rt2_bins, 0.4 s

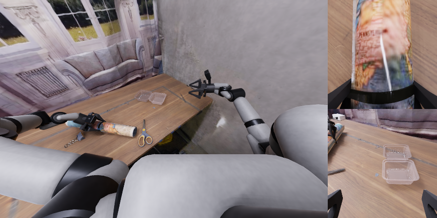R 580 -120 214, 24 95 -19, 97 -25 0, 89. L 397 449 53, 14 -57 -81, -94 18 -29, 59. Base. Camera 63 58 545, 70 0 -71, 0 -100 1

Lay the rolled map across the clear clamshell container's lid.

0 128 128 128 128 128 128 2 169 98 162 129 124 161 104 128 128 128
